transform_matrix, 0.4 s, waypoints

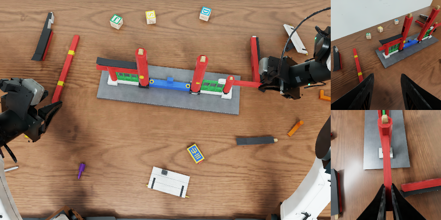R 388 -246 96, 8 63 -77, 99 -11 1, 10. L 288 293 218, 70 -51 -50, -59 -81 0, 44. Camera 31 37 885, 33 -1 -94, 1 -100 1
right matrix: 0.083 0.993 0.080 0.388 0.766 -0.115 0.632 -0.246 0.637 0.008 -0.771 0.096; gripper: 0.010
left matrix: 0.400 -0.589 0.702 0.288 -0.295 -0.808 -0.510 0.293 0.868 -0.003 -0.497 0.218; gripper: 0.044

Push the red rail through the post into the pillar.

right matrix: 0.082 0.993 0.081 0.391 0.748 -0.116 0.653 -0.225 0.658 0.007 -0.753 0.095; gripper: 0.008
